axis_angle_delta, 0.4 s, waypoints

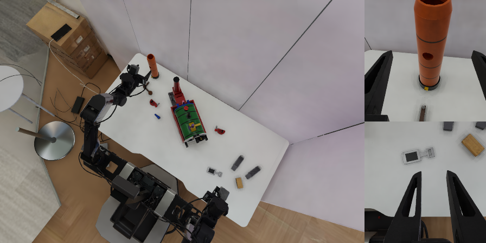R 209 -335 262, 69 -1 -72, -1 -100 0, 25. L 565 356 215, 95 11 -29, 11 -99 -1, 80. Camera 165 -159 1323, 22 14 -97, 53 -85 0

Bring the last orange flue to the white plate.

right position: -2.9 -0.7 0.6; rotation: 0.02 0.04 -1.00 3.4; gripper: 2.4
left position: 2.6 0.0 -2.2; rotation: 0.23 -0.97 0.01 1.6; gripper: 8.2
